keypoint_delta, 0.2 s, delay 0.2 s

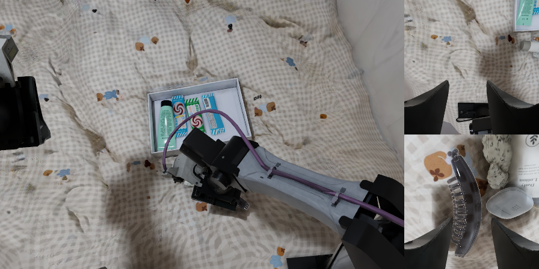R 48 747 127, -16 99 -6, 26 10 96, 48. L -295 470 187, -4 87 49, 100 1 7, 47. Camera 810, -2 93 36, 100 2 0

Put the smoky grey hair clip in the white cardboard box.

R497502503500498492503501500 L500500500496500500505500501
